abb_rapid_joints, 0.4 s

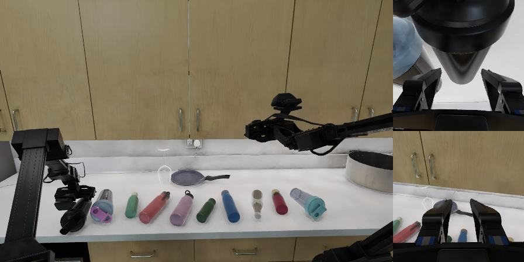R joints 6 -28 52 -13 -23 9, 400 -235 459, 98 18 -3, 18 -98 3, 30. L joints 19 52 -17 -4 27 -164, 589 482 66, 42 11 -90, -11 99 7, 68. Camera -286 13 627, 96 -7 -25, -7 -100 0
T_ROB_R: MoveAbsJ [6.2,-28.3,51.6,-13.0,-23.3,9.5], vmax, fine, tool0;
T_ROB_R: g_MoveTo 30.5;
T_ROB_L: MoveAbsJ [18.6,52.3,-17.5,-3.7,27.3,-164.1], vmax, fine, tool0;
T_ROB_L: g_MoveTo 68.2;

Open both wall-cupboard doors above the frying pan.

T_ROB_R: MoveAbsJ [7.9,-18.7,43.5,-19.2,-25.6,15.3], vmax, fine, tool0;
T_ROB_R: g_MoveTo 30.3;
T_ROB_L: MoveAbsJ [16.7,45.8,-15.5,-0.8,27.7,-160.7], vmax, fine, tool0;
